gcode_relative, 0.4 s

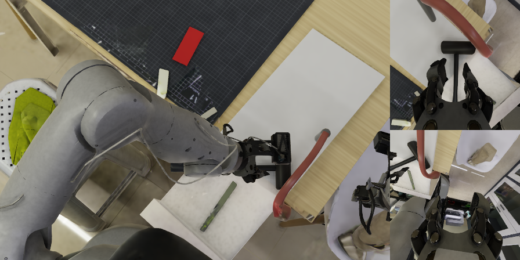R 470 -240 249, 0 -1 -100, 34 -94 1, 69. L 433 -22 91, 38 -49 -78, -79 -62 0, 36. Camera 205 15 1218, 17 13 -98, 60 -80 0

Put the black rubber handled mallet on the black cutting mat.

T1 G91 G1 X0.0 Y0.0 Z0.0 A0.0 B0.0 C0.0 S70.1
T2 G91 G1 X-0.7 Y-2.9 Z-28.3 A0.0 B0.1 C-1.4 S36.7
